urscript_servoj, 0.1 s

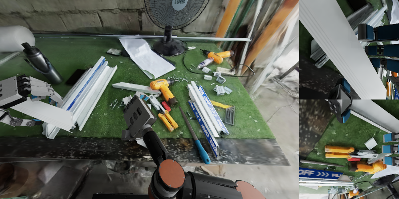R joints 153 -89 13 88 -6 -58 -149, 529 -161 71, 20 -53 -82, -98 -7 -19, 109, tips -101 -45 146, -144 -175 141, -112 -187 140, -87 -209 136. L joints -125 -63 -86 93 -92 -56 -131, 523 259 169, 8 -7 -99, 92 -39 10, 37, tips -103 50 143, -111 134 142, -73 132 134, -27 109 93. Camera 290 -193 582, 59 3 -81, 2 -100 -2
servoj([2.6688, -1.5574, 0.2257, 1.5364, -0.1070, -1.0068, -2.6092]) # right
rq_move(59) # right
set_thumb([-0.101, -0.045, 0.146]) # right
set_index([-0.144, -0.175, 0.141]) # right
set_middle([-0.112, -0.187, 0.140]) # right
set_ring([-0.087, -0.209, 0.136]) # right
servoj([-2.1827, -1.1058, -1.4971, 1.6157, -1.6117, -0.9851, -2.2825]) # left
rq_move(190) # left
set_thumb([-0.103, 0.050, 0.143]) # left
set_index([-0.111, 0.134, 0.142]) # left
set_middle([-0.073, 0.132, 0.134]) # left
set_ring([-0.027, 0.109, 0.093]) # left

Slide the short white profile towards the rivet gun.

servoj([2.7462, -1.5574, 0.2164, 1.3214, -0.0458, -0.7784, -2.6253]) # right
rq_move(58) # right
set_thumb([-0.102, -0.045, 0.146]) # right
set_index([-0.145, -0.175, 0.141]) # right
set_ring([-0.087, -0.210, 0.136]) # right
rq_move(202) # left
set_thumb([-0.104, 0.050, 0.143]) # left
set_middle([-0.074, 0.133, 0.135]) # left
